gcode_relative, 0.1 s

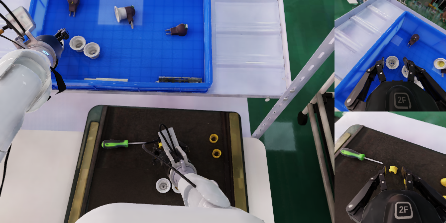R 557 10 67, 60 29 -74, 44 -90 0, 45. L 751 347 360, 72 30 -62, 54 -81 24, 59. Camera 222 -29 1033, 43 3 -90, 7 -100 0

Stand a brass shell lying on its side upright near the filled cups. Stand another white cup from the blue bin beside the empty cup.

T1 G91 G1 X1.8 Y0.4 Z-6.9 A0.1 B0.0 C-0.1 S42.6
T2 G91 G1 X1.3 Y-0.5 Z-7.1 A-0.1 B-0.2 C0.5 S58.9
